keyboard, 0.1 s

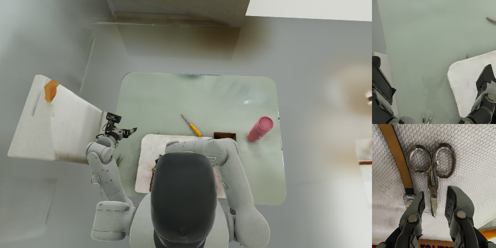R -54 1316 256, 0 100 0, -29 0 96, 30. L -331 1116 417, 28 56 78, 94 -2 -33, 121. Camera 1336, 0 94 35, 100 0 0

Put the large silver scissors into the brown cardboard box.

R> f1 x1
